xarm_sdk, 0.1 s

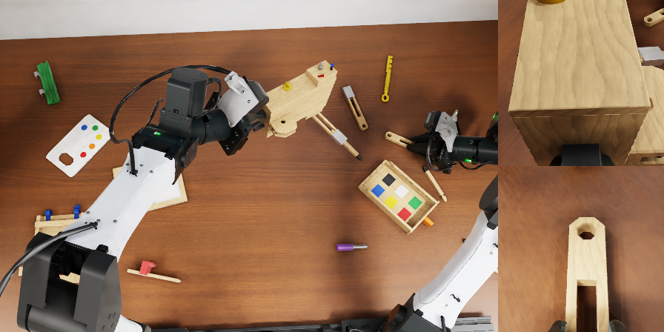R 411 -372 13, 40 71 -59, 87 -50 -1, 19. L 403 -2 195, 40 -75 -52, -88 -48 1, 14. Camera 27 32 896, 37 -2 -93, -5 -100 0
right.set_servo_cartesian([411.4, -372.1, 13.5, -178.9, -54.0, 59.3])
right.set_gripper_position(170)
left.set_servo_cartesian([402.6, -1.8, 194.5, 179.1, -58.5, -60.8])
left.set_gripper_position(128)

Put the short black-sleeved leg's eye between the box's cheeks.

right.set_servo_cartesian([409.4, -373.3, 55.8, -179.6, -52.3, 60.0])
right.set_gripper_position(0)
left.set_servo_cartesian([402.5, -1.8, 194.3, 179.0, -58.5, -60.8])
left.set_gripper_position(0)
